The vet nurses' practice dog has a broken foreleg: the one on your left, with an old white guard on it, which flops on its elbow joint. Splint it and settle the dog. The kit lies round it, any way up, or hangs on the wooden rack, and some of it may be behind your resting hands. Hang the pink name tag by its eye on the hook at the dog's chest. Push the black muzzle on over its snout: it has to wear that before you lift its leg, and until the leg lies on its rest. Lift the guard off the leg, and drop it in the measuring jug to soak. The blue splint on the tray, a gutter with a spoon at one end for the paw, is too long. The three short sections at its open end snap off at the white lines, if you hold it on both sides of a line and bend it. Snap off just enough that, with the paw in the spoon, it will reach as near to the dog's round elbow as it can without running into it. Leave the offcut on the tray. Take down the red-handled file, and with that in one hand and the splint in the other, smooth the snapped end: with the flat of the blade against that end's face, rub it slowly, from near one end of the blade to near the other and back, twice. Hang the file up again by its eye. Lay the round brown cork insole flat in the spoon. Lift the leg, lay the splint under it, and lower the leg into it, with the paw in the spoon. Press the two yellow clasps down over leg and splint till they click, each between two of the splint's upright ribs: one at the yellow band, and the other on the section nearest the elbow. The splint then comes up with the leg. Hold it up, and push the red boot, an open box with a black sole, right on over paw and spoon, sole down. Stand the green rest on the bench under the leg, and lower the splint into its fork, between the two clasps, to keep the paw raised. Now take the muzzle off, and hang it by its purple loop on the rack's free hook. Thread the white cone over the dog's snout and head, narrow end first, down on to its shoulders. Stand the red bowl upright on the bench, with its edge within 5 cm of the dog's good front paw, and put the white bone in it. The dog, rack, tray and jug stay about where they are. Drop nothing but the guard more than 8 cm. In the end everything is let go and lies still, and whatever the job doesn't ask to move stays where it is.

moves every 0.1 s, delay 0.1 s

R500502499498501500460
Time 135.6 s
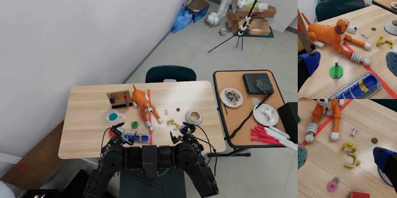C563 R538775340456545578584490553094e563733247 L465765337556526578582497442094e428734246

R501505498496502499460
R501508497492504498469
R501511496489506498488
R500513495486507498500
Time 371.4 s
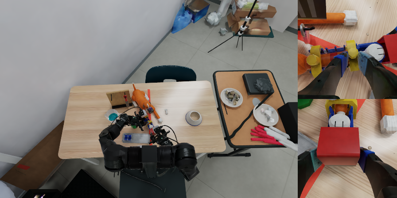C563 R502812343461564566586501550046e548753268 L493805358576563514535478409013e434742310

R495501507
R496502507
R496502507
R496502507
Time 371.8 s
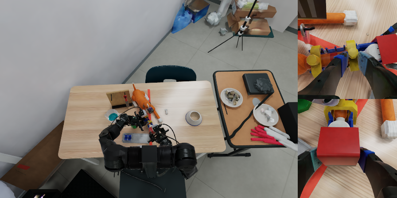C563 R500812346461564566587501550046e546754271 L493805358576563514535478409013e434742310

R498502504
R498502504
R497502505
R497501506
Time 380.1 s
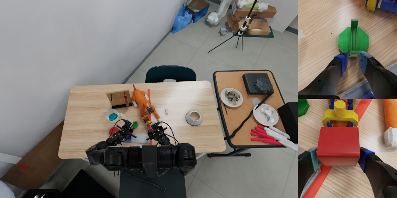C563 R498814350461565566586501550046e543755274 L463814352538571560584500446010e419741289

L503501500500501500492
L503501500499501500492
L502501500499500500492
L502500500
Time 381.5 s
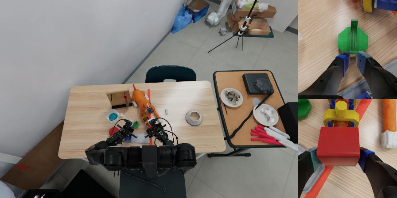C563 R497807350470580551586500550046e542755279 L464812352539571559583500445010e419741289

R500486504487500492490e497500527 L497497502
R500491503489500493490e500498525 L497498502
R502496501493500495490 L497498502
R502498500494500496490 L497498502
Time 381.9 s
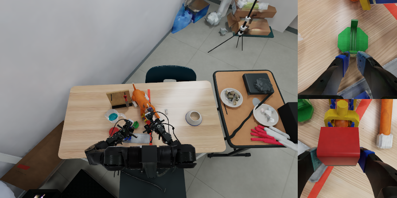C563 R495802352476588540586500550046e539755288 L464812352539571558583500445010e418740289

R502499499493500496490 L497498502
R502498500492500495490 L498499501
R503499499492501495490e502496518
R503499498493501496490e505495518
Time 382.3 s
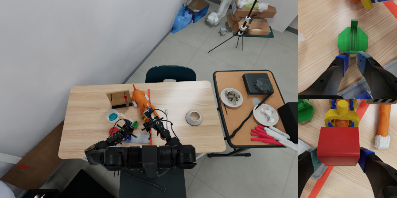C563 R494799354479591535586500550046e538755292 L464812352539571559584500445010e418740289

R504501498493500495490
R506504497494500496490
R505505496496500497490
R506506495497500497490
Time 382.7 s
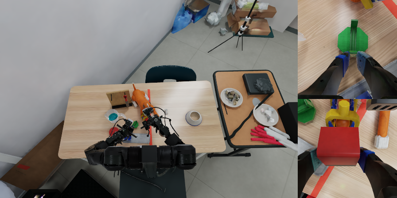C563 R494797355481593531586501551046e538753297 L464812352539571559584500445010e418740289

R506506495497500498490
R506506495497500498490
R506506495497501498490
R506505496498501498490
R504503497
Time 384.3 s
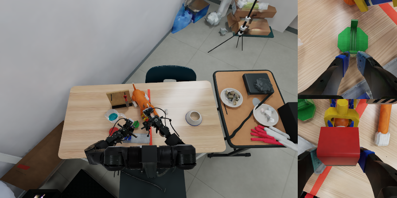C563 R495798353482594529586500550046e538753297 L466811352544571555578500438010e418740290

L516502499500513500492
L515501499501511500492
L509501499501507500492
L508501499500506499492
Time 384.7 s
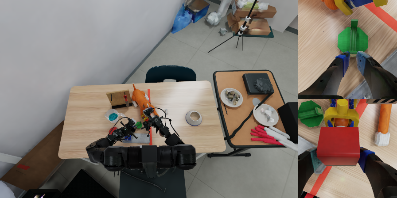C563 R495798353482594529586500550046e538753297 L470812352551571549569500428010e419740293

L509501499500507499492
L511501499500508500492
L510501499500507500492
L508501499500506500492
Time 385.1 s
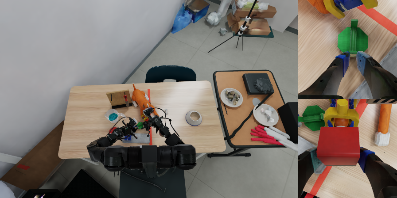C563 R495798353483594529586500550046e538753297 L473812351555571545563500423010e420740294

L507501499500505500492
L506501499500503499492e504504499
L505500499e503504497
L502500500
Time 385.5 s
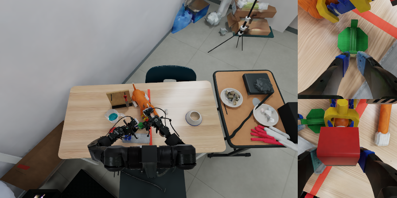C563 R495798353483594529586500550046e538753297 L474812352557570542559500419010e421741295

L502502498
L502502498
L502501498
L502501499
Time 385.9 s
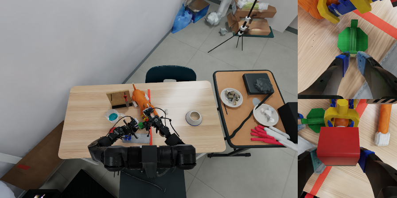C563 R495798353483594529586500550046e538753297 L474812351557570542559500420010e421741295

hold
hold
hold
hold
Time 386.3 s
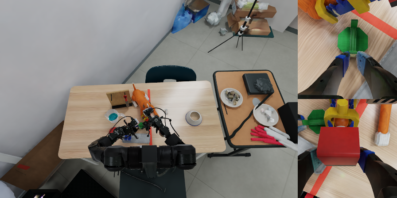C563 R495798353483594529586500550046e538753297 L475812351558570542559500419010e422742295

L501500501
L503500502
L508501504500499501492
L511501506
L514500510501498500492
L513500511
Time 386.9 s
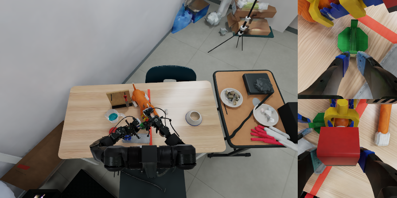C563 R495798353483594529586500550046e538753297 L478813352557571542560499420010e424743296

L508500508
L506499507
L506500507
L507499506
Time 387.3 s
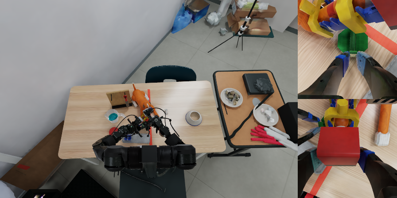C563 R495798353483594529586500550046e538753297 L482813355556571542561499420010e427745298

L506499505
L505501505
L506500505
L505500505
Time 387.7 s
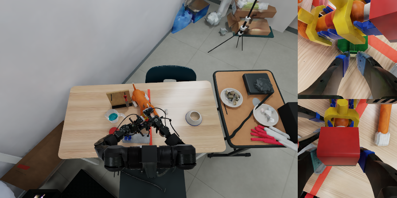C563 R495798353483594529586500550046e538753297 L485813356557570543561499420010e429745299

L504501504
L503501503501499501514
L501501502501499501510
L500501501500500500508
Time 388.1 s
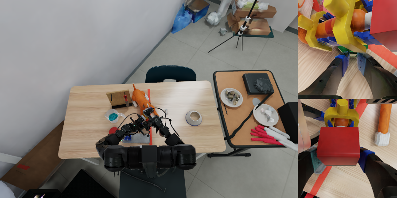C563 R495798353483594529586500550046e538753297 L486813358556570544562500421019e430746300

hold
hold
hold
hold
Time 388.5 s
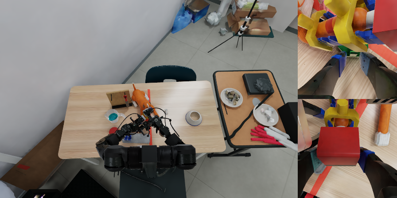C563 R495798353483594529586500550046e539753296 L486814358556570544561500421019e430746300

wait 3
R501502499501500501490 L498498498
R501504498503500502490 L496495497
R502508496507500503490 L489491493
R502510495509500505490 L482488491
R503512494510500506490e517501481 L475487488
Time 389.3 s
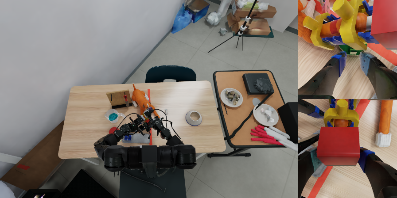C563 R496801352479591536587500550046e541754292 L483811356556570543561501420019e426744298

R502511495510500506490e515500483 L476485489
R502507497508499504490 L480488491
R501506497506500503490 L485491493
R500505498506500503490 L486492494
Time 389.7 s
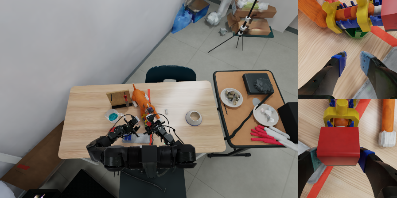C563 R496805351474585545587501550046e545754287 L475807353556571544561501421019e419740294

R500505497505499503490 L486494495
R501504498504499502490 L489495496
R501503499 L494496497
R500504499503500502490 L494496498
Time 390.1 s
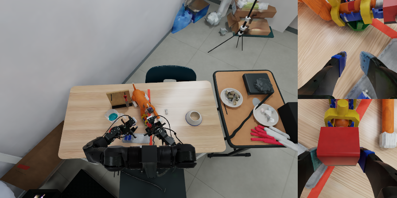C563 R496806350471581551587500550046e547754284 L471805351555571543561501421019e416737292

R500504499504500503490 L494496497
R500506498504499502490 L492497497
R501505498504499502490 L495498498
R500505498504499502490 L497498499
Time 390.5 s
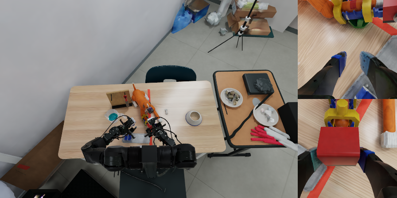C563 R496808350468578554587501550046e547754282 L469804350555571543561501421019e415736292

R500504498503499502490 L499499500
R500503499502499501490
hold
hold
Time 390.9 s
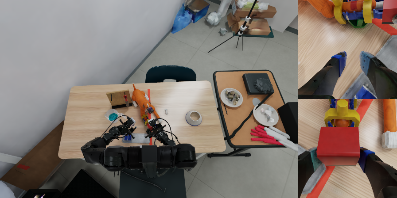C563 R497809350467575557587500550046e548754280 L469804350556571543561501421019e415736291

hold
hold
hold
R500501500
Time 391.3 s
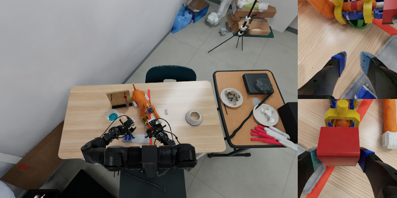C563 R497809350466575557586500550046e548754280 L469804350556571544561501421019e415736291

R499502501
R499501502
R499501502
R499501502
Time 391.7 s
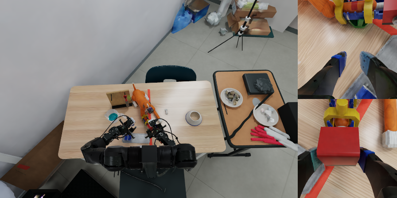C563 R497810350466575557586500550046e548754280 L469804350556571544561501421019e415736291

R499500502500500500514
R499500502500500500514
R499500501500500500512
R499499502
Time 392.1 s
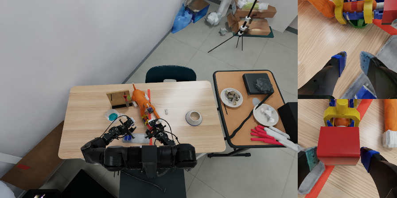C563 R497810350466575557586500550058e548754281 L469804350556571544561501421019e415736291

R499499502
hold
hold
hold
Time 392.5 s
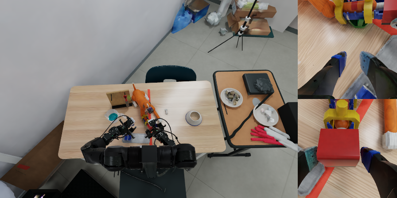C563 R496810350466575557586500550058e548754280 L469804350556571544561501421019e415736291

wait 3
R501497498
R502494495
R505487493501500501500
R507482489502501501500
R509475494505501503508
R507471499507500505508
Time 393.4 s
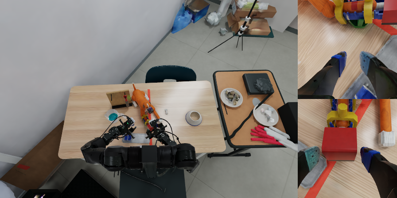C563 R498804348465573559586500551059e551753278 L469804350556571544561501421019e415736291

R508471509511500506505
R505473515514500508500
R505479518515500509500
R505483518515500509500
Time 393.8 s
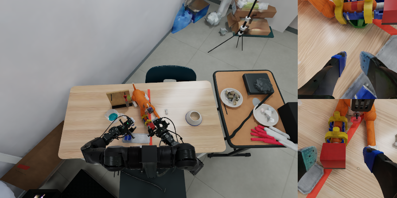C563 R500791354457554572586500551065e555751275 L469804350556571544561501421019e415736291

R506491516513500508500
R506498513510501506500
R505501511508501504500
R503499508506500503500
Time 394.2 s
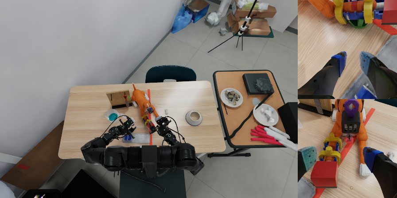C563 R502788360453538580586500551065e555751276 L469804350556571544561501421019e415736291

R502499507505500502500
R502500507505500503500
R502500508505500503500
R502501508505500503500
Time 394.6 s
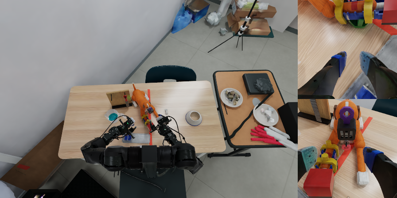C563 R502788362451530582586500551065e554752277 L469804350556571544561501421019e415736291

R502501507504500503500
R502502506504500502500
R502502504
R501501501
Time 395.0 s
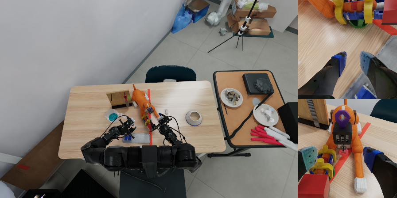C563 R502788365451524584586500551065e553752278 L469804350556571544561501421019e415736291

hold
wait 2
R498501502
R497501505
R494502510
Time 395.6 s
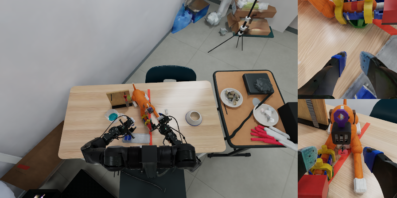C563 R502789366451524584586500551065e552753280 L469804350556571544561501421019e415736291

R492504514
R494503510
R494503508499500500484
R495504508499500500484
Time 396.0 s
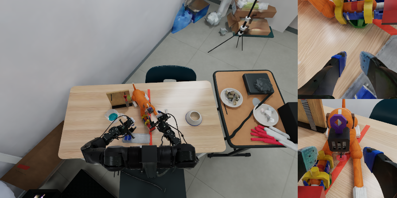C563 R501789370452524584587500550060e549753283 L469804350556571544561501421019e415736291

R494503509500500500491
R495503507
R496502504
R497501504
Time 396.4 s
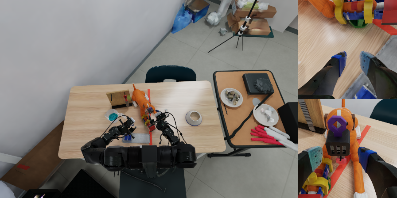C563 R499790373452524584587500550050e547754286 L469804350556571544561501421019e415736291

R497502505
R496502506
R496502505
R497502503
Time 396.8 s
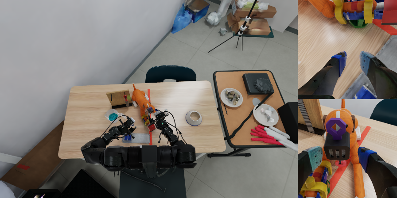C563 R498791375452524584587500550050e546754288 L469804350556571544561501421019e415736291

R498501501500500500460
R498500500500500500460
R500500501500501500463
R501500501500501500465
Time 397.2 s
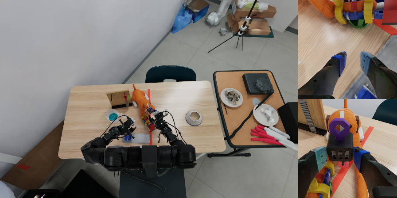C563 R496791375450524583586500551035e545754288 L469804350556571544561501421019e415736291

R501500501500501500465
R501500501500500500465
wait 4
R501500499 L497498500499498499527
R502500498 L493496500498497498527
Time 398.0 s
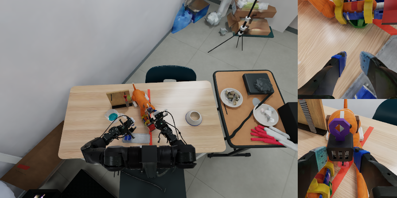C563 R496791375450524584586500551035e545754288 L469804350556571544562500421024e414735291

R503499494 L486493501495494496517
R505500490 L482491503493491494500
R507501486 L478488504492489493500
R508502484 L477488503491487492500
